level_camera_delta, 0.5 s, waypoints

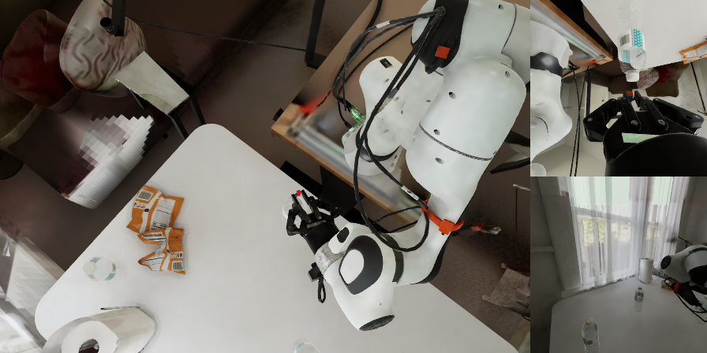R 82 911 205, -34 48 81, -92 -1 -38, 22. Camera 1145, 0 96 27, 100 0 0

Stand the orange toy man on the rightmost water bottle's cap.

R498505488502501499478
